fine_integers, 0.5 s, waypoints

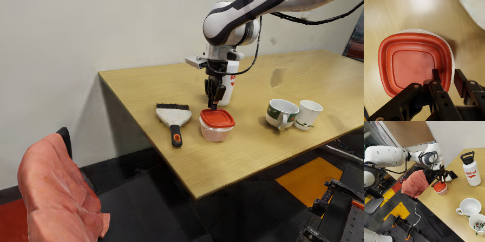R 651 -178 100, -19 13 -97, 81 -54 -23, 26. Camera 261 540 534, 49 -68 -54, -75 -64 12
65104,-17765,9992,-25879,-13753,1645,2551

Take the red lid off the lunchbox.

65597,-18076,8307,-25974,-14074,1489,2544
